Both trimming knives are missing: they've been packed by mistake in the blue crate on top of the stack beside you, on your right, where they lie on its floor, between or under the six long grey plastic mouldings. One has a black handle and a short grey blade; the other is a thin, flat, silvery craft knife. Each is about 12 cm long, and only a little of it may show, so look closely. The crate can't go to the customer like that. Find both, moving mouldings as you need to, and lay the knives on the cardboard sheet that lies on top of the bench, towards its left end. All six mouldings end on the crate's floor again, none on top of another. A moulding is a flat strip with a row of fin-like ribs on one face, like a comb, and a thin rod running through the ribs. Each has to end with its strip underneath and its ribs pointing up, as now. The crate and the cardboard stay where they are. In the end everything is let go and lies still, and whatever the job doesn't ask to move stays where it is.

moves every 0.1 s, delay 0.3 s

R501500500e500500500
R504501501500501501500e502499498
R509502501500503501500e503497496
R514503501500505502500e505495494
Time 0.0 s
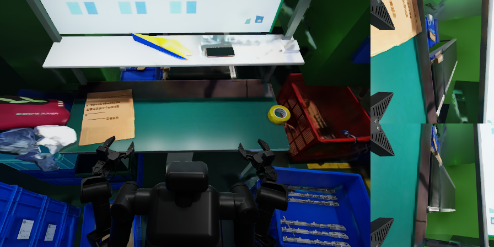C559 R591751373478528594597503522108e577767241 L417754377527529592596502471108e417768244

R517504501499507503500e506494493
R522505500499508503500e508492492
R526506499499509504500e509491490
R532508498498512505500e510489490
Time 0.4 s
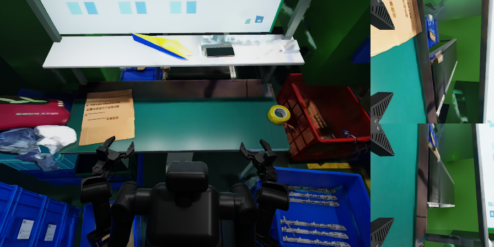C559 R595752374483527595598505517108e578766239 L417754377527529592596502471108e417768244

R536509496498513506500e511488489
R539510493497514506500e511487489
R544514490496516507500e512485489
R547514487496518508500e513484488
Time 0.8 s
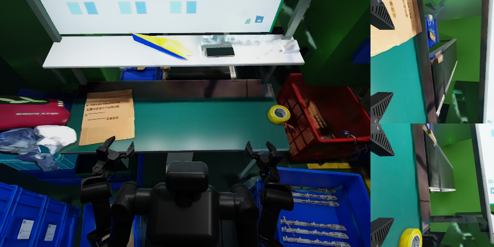C559 R608754373498527596599514499108e583761235 L417754377527529592596502471108e417768244

R549518482494519508500e513483489
R550519477493520509500e514482490
R552521473492521510500e514482490
R551523468491522510500e514481491
